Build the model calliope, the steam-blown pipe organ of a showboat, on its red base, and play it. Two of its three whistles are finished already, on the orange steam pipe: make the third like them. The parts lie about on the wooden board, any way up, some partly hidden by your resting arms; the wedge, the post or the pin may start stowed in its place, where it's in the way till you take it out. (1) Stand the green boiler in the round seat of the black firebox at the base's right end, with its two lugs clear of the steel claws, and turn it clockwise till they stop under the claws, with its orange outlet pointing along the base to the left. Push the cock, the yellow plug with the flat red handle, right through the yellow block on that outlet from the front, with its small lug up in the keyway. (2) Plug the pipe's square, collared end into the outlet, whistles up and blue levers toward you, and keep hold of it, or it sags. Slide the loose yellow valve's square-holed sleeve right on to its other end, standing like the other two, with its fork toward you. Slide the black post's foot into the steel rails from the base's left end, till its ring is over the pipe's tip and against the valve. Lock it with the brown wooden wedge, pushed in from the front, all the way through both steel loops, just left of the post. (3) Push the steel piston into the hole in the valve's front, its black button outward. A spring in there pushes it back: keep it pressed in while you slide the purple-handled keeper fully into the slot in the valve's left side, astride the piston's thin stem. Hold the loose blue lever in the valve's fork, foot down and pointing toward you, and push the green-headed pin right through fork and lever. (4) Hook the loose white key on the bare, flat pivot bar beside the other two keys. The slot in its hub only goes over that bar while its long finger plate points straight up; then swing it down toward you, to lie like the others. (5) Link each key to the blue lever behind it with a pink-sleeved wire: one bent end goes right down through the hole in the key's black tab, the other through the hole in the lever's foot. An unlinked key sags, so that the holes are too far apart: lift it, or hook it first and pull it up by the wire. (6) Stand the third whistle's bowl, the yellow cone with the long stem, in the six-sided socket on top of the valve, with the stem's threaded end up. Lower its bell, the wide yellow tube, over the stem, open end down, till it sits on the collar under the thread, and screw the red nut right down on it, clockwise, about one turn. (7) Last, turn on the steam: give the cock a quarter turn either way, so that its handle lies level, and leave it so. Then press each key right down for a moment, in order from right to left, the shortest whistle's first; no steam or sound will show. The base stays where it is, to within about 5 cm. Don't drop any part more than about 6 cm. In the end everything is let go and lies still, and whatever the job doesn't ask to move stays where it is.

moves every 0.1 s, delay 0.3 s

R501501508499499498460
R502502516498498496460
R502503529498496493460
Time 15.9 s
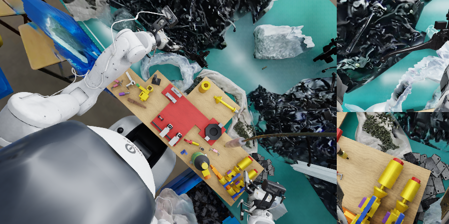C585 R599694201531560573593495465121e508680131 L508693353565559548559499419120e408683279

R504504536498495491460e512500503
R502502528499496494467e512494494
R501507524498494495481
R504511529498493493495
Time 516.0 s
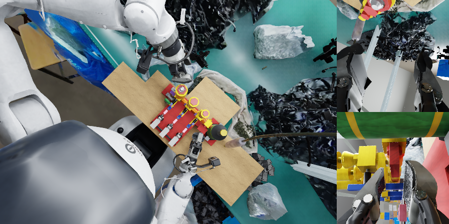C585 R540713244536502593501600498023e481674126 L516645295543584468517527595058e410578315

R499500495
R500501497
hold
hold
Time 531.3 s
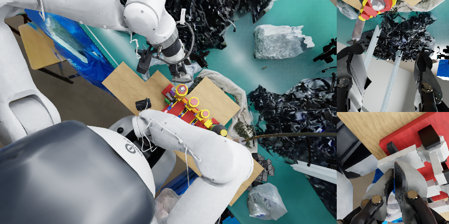C585 R484726253501600500596499529000e534607231 L516645295543584468517527595058e410578315

R498502499
R498502499
R498502499
R498502499
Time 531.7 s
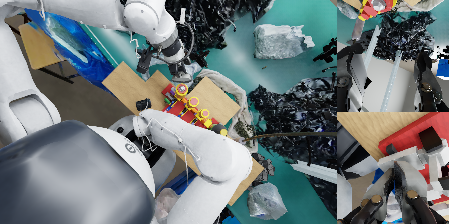C585 R484727253501600500596499529000e534608231 L516645295543584468517527595058e410578315

R498502499
R498502499
R498502499
R498502499
R498502499
R498502499
R498502499
R498502499
R498502499
R498502499
R498502499
R498502499
R498498499
R498495499
R498493500
R498492500
R498488499
R498483499
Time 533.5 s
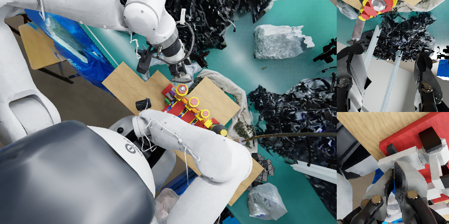C585 R483727253501600500596499529000e534607231 L516645295543584468517527595058e410578315

R498480499
R498479499
R499487499
R499495499
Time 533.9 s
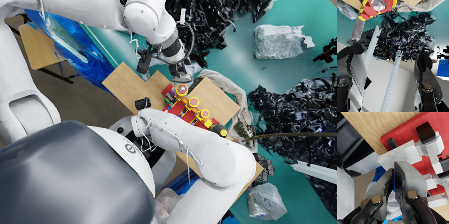C585 R483721253501600500596499529000e534604230 L516645295543584468517527595058e410578315

R498500498
R498500497
R498500498
R498500498
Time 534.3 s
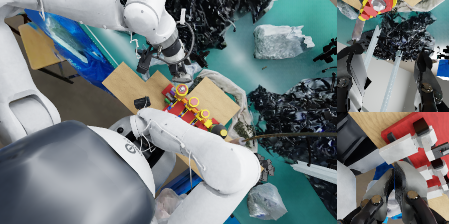C585 R483717254501600500596499529000e535600229 L516645295543584468517527595058e410578315

R498500498
R498500498
R498500498
R498500498
R498500498
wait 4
R503495498500500500540
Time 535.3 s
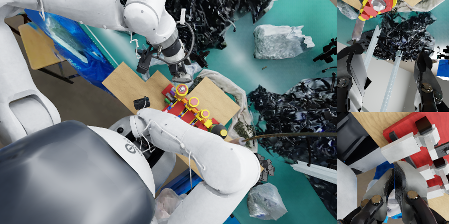C585 R483717253501600500596499529000e535600228 L516645295543584468517527595058e410578315

R505490495500500500540
R510482493500500500540
R512476491500500500531
R516469489501500500518
R518465487501500500508
R517467488
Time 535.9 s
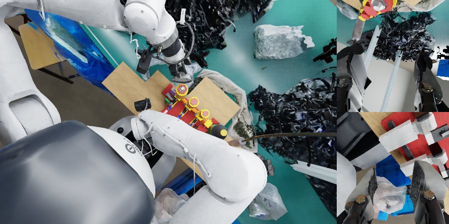C585 R485713250501600499596500529047e537596225 L516645295543584468517527595058e410578315

R514471490
R511478492
R509484495
R505491498
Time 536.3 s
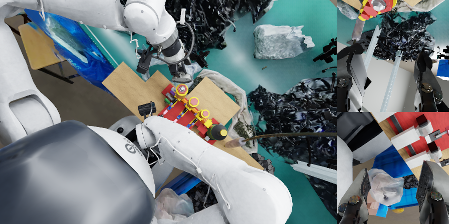C585 R491700245501600499596500529059e542586215 L516645295543584468517527595058e410578315

R502496500
hold
hold
hold
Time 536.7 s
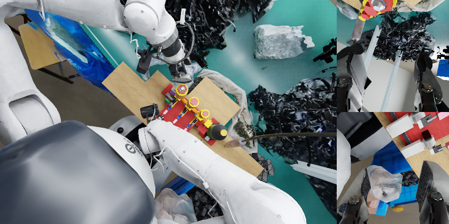C585 R494695243501600499596499529059e544582209 L516645295543584468517527595058e410578315

hold
hold
hold
hold
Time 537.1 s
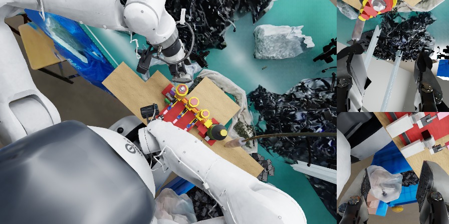C585 R494695243501600500596499529059e544581209 L516645295543584468517527595058e410578315

hold
hold
hold
hold
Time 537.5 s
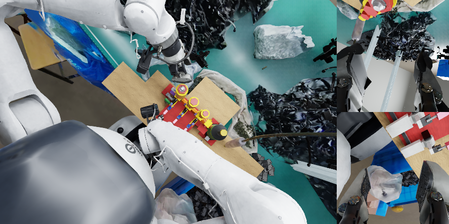C585 R494695243501600500596499529059e544581209 L516645295543584468517527595058e410578315

hold
hold
hold
hold
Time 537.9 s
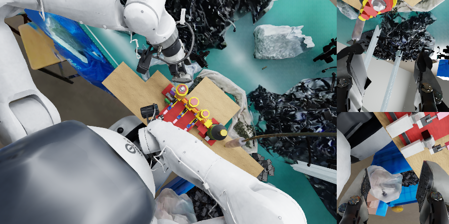C585 R494695243501600500596499529059e544581209 L516645295543584468517527595058e410578315

done
